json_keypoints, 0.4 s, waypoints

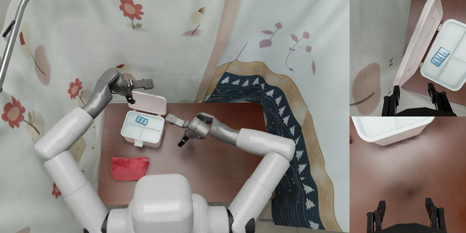R 397 -80 178, 13 22 -97, 87 -50 0, 71. L 577 172 319, 28 -12 -95, -94 -22 -25, 53. Camera 30 -14 1355, 38 -2 -92, -3 -100 1
{"right": {"points": [381.4, -106.7, 294.3, 357.1, -57.5, 178.2, 436.3, -103.0, 178.3]}, "left": {"points": [543.5, 186.5, 433.7, 542.6, 164.1, 310.3, 611.5, 180.1, 328.5]}}

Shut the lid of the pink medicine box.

{"right": {"points": [380.9, -105.7, 294.6, 356.2, -56.5, 178.4, 436.5, -102.1, 178.8]}, "left": {"points": [558.7, 169.4, 423.1, 559.0, 159.2, 297.9, 629.8, 161.6, 319.9]}}
